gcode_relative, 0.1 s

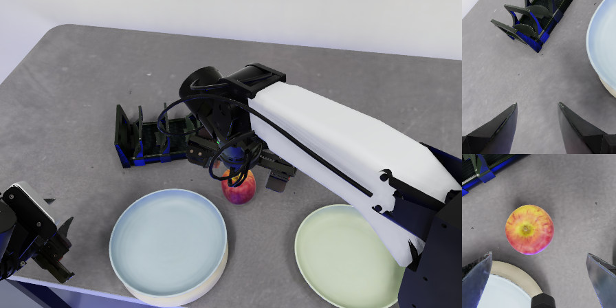R 331 -22 125, 35 -2 -94, -20 -98 -5, 84. L 205 250 127, 81 -1 -59, -40 -74 -54, 36. Camera -27 -59 615, 62 10 -78, 16 -99 0

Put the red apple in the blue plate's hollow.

T1 G91 G1 X1.6 Y3.0 Z0.3 A-0.6 B0.0 C0.2 S84.5
T2 G91 G1 X3.7 Y4.6 Z0.5 A-1.2 B-0.6 C0.5 S39.6
